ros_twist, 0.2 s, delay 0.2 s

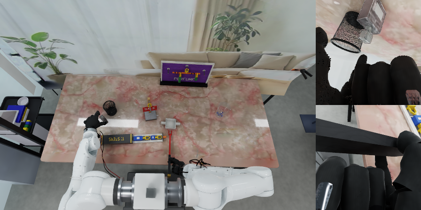R 201 -101 67, 75 65 -14, 23 -6 97, 24, tips 2 -135 190, 11 -162 183, -26 -133 97, -14 -131 88, 7 -125 77. L 453 361 117, 40 -41 -82, 74 67 2, 62, tips -67 111 194, -50 178 192, -41 124 94, -31 125 85, -12 122 85. Camera -35 -34 1326, 45 1 -89, 2 -100 0

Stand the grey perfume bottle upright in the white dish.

right_twist: {linear: {x: 0.000, y: 0.000, z: 0.000}, angular: {x: 0.00, y: 0.00, z: 0.00}}
right_gripper: {position: 0.000}
right_thumb: {thumb_x: 0.000, thumb_y: 0.000, thumb_z: 0.000}
right_index: {index_x: 0.000, index_y: 0.000, index_z: 0.000}
right_middle: {middle_x: 0.000, middle_y: 0.000, middle_z: 0.000}
right_ring: {ring_x: 0.000, ring_y: 0.000, ring_z: 0.000}
right_little: {little_x: 0.000, little_y: 0.000, little_z: 0.000}
left_twist: {linear: {x: 0.015, y: 0.018, z: -0.010}, angular: {x: -0.05, y: -0.01, z: 0.01}}
left_gripper: {position: 0.065}
left_thumb: {thumb_x: 0.000, thumb_y: 0.000, thumb_z: 0.000}
left_index: {index_x: 0.000, index_y: 0.000, index_z: 0.000}
left_middle: {middle_x: 0.000, middle_y: 0.000, middle_z: 0.000}
left_ring: {ring_x: 0.000, ring_y: 0.000, ring_z: 0.000}
left_little: {little_x: 0.000, little_y: 0.000, little_z: 0.000}
